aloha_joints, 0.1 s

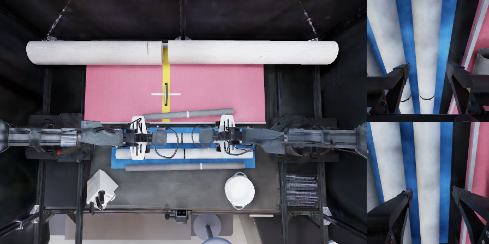R joints -3 -5 40 -1 40 -2, 9 -139 75, 0 25 -97, 100 1 1, 56. L joints 0 -4 40 0 38 -2, 2 137 79, 0 -27 -96, 100 2 0, 56. Camera 1 1 861, 8 0 -100, 1 -100 1
[0.006, -0.073, 0.694, 0.003, 0.667, -0.028, 0.87, -0.044, -0.094, 0.694, -0.010, 0.692, -0.036, 0.87]

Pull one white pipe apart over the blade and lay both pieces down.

[0.001, -0.075, 0.703, -0.001, 0.667, -0.021, 0.86, -0.038, -0.098, 0.700, -0.009, 0.693, -0.033, 0.86]
